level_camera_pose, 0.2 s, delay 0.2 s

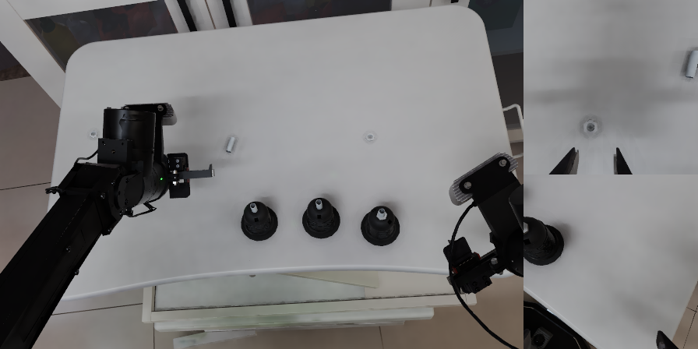R 172 734 241, -27 82 51, 88 -1 48, 78. L -250 788 364, 0 88 47, 100 0 0, 26. Camera 849, -12 90 41, 99 13 0
R543684310473582551588499548078 L438697341500588547600500500026

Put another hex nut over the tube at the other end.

R547683309476582551590500543085 L436700341497588547600501505026
